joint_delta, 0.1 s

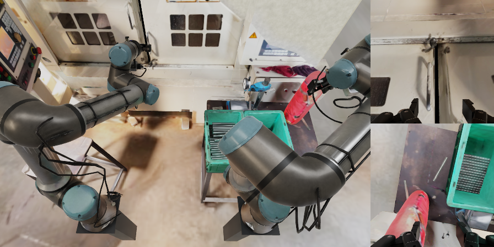R joints 39 -105 101 -95 -78 -60, 411 -559 351, 24 2 -97, -17 98 -2, 58. L joints 59 -79 108 -174 -67 -15, 709 202 329, 85 -5 -53, 6 100 0, 68. Camera -192 -21 1044, 54 0 -84, 1 -100 1

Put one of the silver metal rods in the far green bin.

R500649414491399436481 L493373501698509450517
